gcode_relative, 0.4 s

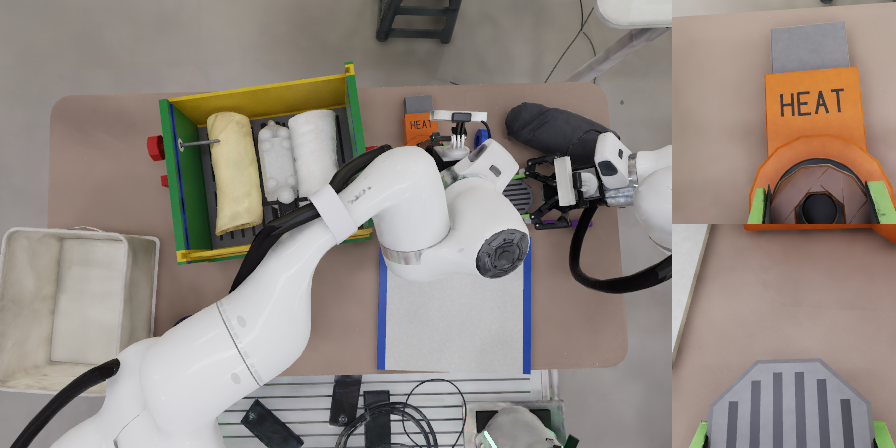R 544 -359 22, -6 69 -72, 100 8 0, 75. L 629 -181 88, 57 5 -82, 8 -100 0, 48. Camera 451 -5 845, 6 1 -100, -2 -100 -1

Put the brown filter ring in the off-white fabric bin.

T1 G91 G1 X0.0 Y0.0 Z0.0 A0.0 B0.0 C0.0 S35.2
T2 G91 G1 X0.0 Y-0.1 Z11.9 A0.0 B0.0 C0.0 S8.2
